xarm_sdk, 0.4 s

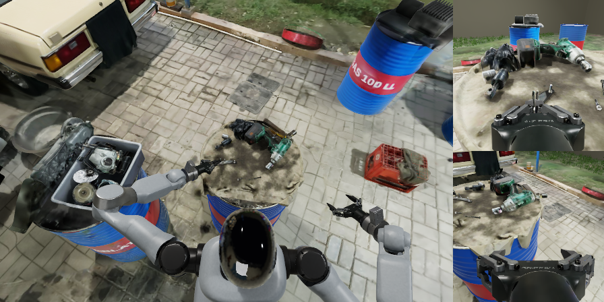R 304 -453 165, 74 31 -60, 40 -92 2, 102. L 565 107 37, 59 -71 -39, -77 -64 2, 5. Camera -112 41 1252, 52 2 -85, 2 -100 -1
right.set_servo_cartesian([303.7, -453.4, 165.3, 178.2, -53.5, 25.2])
right.set_gripper_position(850)
left.set_servo_cartesian([565.5, 106.8, 37.1, 177.8, -67.1, -48.0])
left.set_gripper_position(39)

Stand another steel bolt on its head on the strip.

left.set_servo_cartesian([566.7, 106.7, 34.3, 179.6, -67.3, -49.9])
left.set_gripper_position(137)
